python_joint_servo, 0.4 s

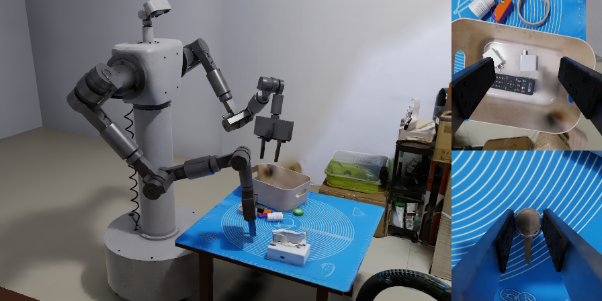R joints 131 -97 -96 -67 -1 100 -8, 514 -197 43, 13 3 -99, 30 -96 1, 27. L joints -123 -97 126 -100 -32 121 49, 477 163 208, -5 -25 -97, -97 23 -1, 63. Camera 941 -1679 931, -32 88 -34, 94 34 0
right.servo_j([2.278, -1.698, -1.677, -1.170, -0.012, 1.754, -0.142])
right.gripper.move(0.027)
left.servo_j([-2.144, -1.700, 2.205, -1.749, -0.557, 2.106, 0.849])
left.gripper.move(0.063)

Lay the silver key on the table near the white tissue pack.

right.servo_j([2.267, -1.696, -1.678, -1.124, -0.011, 1.695, -0.141])
right.gripper.move(0.000)
left.servo_j([-2.141, -1.700, 2.206, -1.746, -0.558, 2.106, 0.851])
left.gripper.move(0.062)
